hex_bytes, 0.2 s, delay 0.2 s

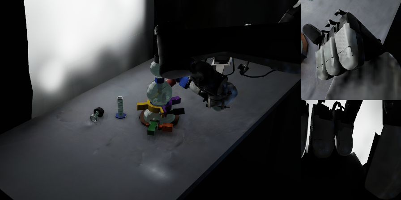R 202 577 1229, -79 20 -58, 60 3 -80, 29, tips 43 101 69, 46 46 74, 27 74 5, 40 74 -9, 51 73 -27. L 146 583 1084, -71 43 55, 67 66 34, 29, tips 36 -100 69, 35 -45 71, 12 -75 5, 24 -76 -10, 38 -77 -26. Camera 737, 0 51 86, 100 0 0

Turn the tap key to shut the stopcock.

800800800800800800A2F80080080080080080080080080080080080080080080084B80484F81883177DA27800800800800800800800800800800800800800800800
